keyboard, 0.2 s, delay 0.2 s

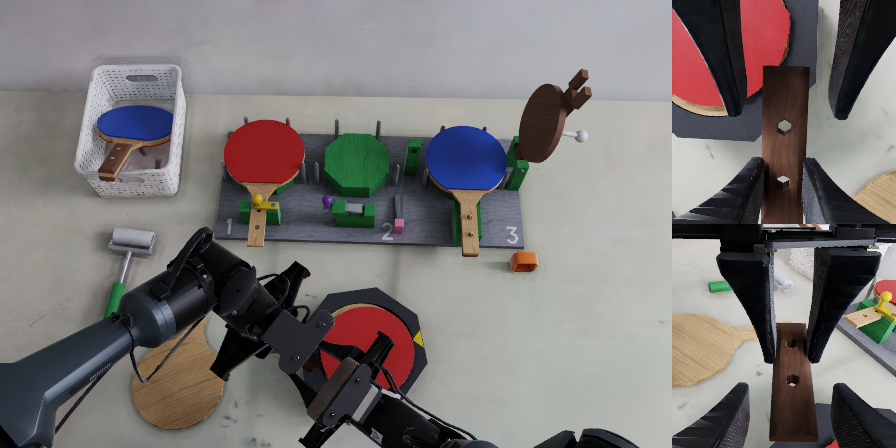R -34 829 233, -71 34 62, 60 -16 78, 45. L -74 825 265, 21 98 3, -61 15 -78, 23. Camera 946, 0 89 46, 100 0 0

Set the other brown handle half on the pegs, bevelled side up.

R> x3 L> x23
